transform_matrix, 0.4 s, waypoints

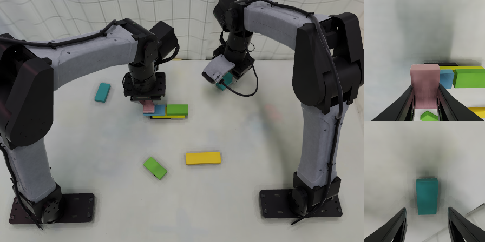R 382 -162 46, 1 0 -100, 73 69 1, 54. L 279 77 72, 0 -1 -100, 0 -100 1, 30. Camera -89 2 716, 43 -2 -90, -2 -100 1
right matrix: -0.688 0.726 0.008 0.382 0.726 0.688 0.001 -0.162 -0.005 0.007 -1.000 0.046; gripper: 0.054
left matrix: 1.000 -0.004 0.000 0.279 -0.004 -1.000 -0.007 0.077 0.000 0.007 -1.000 0.072; gripper: 0.030

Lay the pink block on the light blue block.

right matrix: -0.689 0.725 0.005 0.382 0.725 0.689 0.002 -0.161 -0.002 0.005 -1.000 0.033; gripper: 0.055
left matrix: 1.000 -0.006 0.000 0.270 -0.006 -1.000 -0.001 0.066 0.000 0.001 -1.000 0.069; gripper: 0.000
